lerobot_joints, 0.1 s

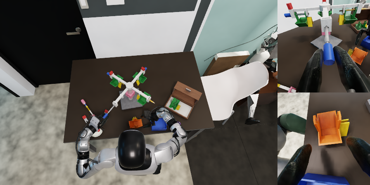R joints -37 -43 45 17 20 -1 67, 251 -61 56, -12 73 -67, 99 16 -1, 65. L joints 21 50 35 -36 -45 35 -39, 253 182 193, 76 -59 -27, -61 -79 -1, 16. Camera -102 -7 1198, 45 -2 -89, -4 -100 1
{"right_j1.pos": -37.2, "right_j2.pos": -42.5, "right_j3.pos": 45.2, "right_j4.pos": 17.4, "right_j5.pos": 19.7, "right_j6.pos": -1.2, "right_j7.pos": 67.3, "right_grip.pos": 91, "left_j1.pos": 21.1, "left_j2.pos": 50.0, "left_j3.pos": 34.6, "left_j4.pos": -36.5, "left_j5.pos": -45.0, "left_j6.pos": 34.5, "left_j7.pos": -39.4, "left_grip.pos": 22}

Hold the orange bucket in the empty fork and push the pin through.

{"right_j1.pos": -37.2, "right_j2.pos": -42.3, "right_j3.pos": 45.2, "right_j4.pos": 17.6, "right_j5.pos": 19.6, "right_j6.pos": -1.1, "right_j7.pos": 67.1, "right_grip.pos": 93, "left_j1.pos": 21.1, "left_j2.pos": 50.0, "left_j3.pos": 34.6, "left_j4.pos": -36.5, "left_j5.pos": -45.0, "left_j6.pos": 34.5, "left_j7.pos": -39.4, "left_grip.pos": 0}
